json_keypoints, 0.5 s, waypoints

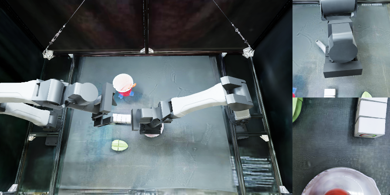R -26 -38 27, -1 37 -93, 100 4 0, 54. L -21 124 243, -3 -72 -69, -100 4 0, 74. Camera -239 -12 940, 38 0 -93, -3 -100 -2
{"right": {"points": [-24.6, -81.6, 138.2, -63.2, -38.9, 26.7, 10.6, -36.2, 26.6]}, "left": {"points": [-17.2, 210.3, 325.7, -68.3, 125.9, 242.8, 25.6, 121.6, 242.6]}}

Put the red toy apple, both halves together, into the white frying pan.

{"right": {"points": [-23.3, -79.6, 135.0, -68.6, -35.8, 24.2, 17.2, -31.2, 24.2]}, "left": {"points": [-17.3, 210.2, 325.9, -68.3, 125.8, 242.8, 25.6, 121.7, 242.6]}}
